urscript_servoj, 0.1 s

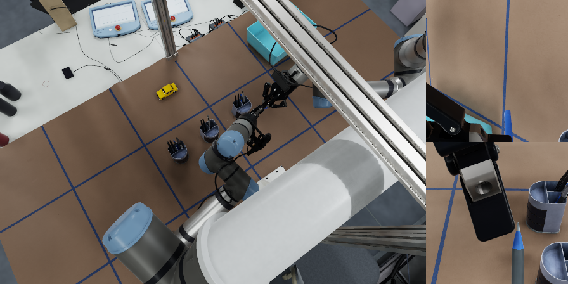R joints 39 -75 119 -43 127 -1, 350 -123 303, 1 70 -71, 100 -2 0, 6. L joints -19 -127 -122 -114 -89 89, 336 -60 353, 33 -67 -67, 1 71 -71, 36. Camera 61 329 1361, 25 -17 -95, -56 -83 0
servoj([0.6829, -1.3173, 2.0756, -0.7583, 2.2230, -0.0131]) # right
rq_move(236) # right
servoj([-0.3361, -2.2125, -2.1248, -1.9836, -1.5607, 1.5590]) # left
rq_move(150) # left

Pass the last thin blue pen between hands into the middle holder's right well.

servoj([0.6735, -1.2998, 2.1012, -0.7985, 2.2132, -0.0132]) # right
rq_move(255) # right
servoj([-0.3390, -2.2289, -2.0831, -2.0090, -1.5621, 1.5594]) # left
rq_move(152) # left
